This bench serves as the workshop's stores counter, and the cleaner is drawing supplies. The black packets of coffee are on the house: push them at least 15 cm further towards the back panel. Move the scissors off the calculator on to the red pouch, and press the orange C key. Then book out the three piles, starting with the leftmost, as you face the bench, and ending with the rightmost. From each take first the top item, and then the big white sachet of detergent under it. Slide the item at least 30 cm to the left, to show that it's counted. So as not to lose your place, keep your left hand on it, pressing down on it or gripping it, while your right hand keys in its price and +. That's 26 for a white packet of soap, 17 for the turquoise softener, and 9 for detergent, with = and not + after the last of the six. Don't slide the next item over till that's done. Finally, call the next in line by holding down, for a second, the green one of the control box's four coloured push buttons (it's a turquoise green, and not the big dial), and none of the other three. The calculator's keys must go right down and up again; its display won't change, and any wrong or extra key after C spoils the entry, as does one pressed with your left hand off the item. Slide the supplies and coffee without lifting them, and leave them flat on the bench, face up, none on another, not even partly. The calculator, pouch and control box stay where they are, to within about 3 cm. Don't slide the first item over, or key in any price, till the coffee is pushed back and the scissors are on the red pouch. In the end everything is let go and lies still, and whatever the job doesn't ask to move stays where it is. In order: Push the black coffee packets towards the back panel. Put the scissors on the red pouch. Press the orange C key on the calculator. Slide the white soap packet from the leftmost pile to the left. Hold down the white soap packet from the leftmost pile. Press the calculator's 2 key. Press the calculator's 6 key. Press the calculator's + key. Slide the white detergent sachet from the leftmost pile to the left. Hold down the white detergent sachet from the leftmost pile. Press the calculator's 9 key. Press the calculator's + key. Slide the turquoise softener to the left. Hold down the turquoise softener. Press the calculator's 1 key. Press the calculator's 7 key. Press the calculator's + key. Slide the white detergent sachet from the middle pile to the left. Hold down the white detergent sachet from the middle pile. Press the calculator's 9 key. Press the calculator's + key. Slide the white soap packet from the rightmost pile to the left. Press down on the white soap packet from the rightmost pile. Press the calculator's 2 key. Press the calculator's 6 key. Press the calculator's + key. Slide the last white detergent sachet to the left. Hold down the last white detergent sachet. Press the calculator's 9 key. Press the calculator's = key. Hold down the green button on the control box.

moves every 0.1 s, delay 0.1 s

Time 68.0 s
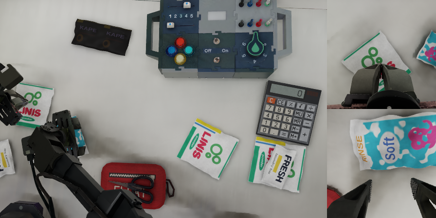C581 R407704245501600501478499598051 L364699271514598510432502573000

R530462518505505504460 L505501494
R535471519505506504460 L510502488499500501500
R537478518504506504462 L514503485498500501500
R526480515504504504481 L513503489
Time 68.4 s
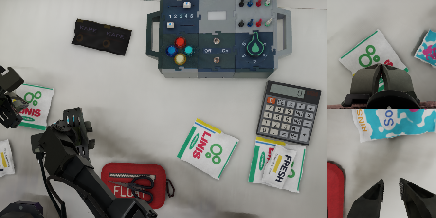C581 R417698247501600504482497598019 L364699269514599510431502573000

R525481515504504503500 L517503486498501501500
R530483515505503503500 L521502484498501502500
R535484516505503503500 L525502481498501502500
R527484516505503504500 L520502486
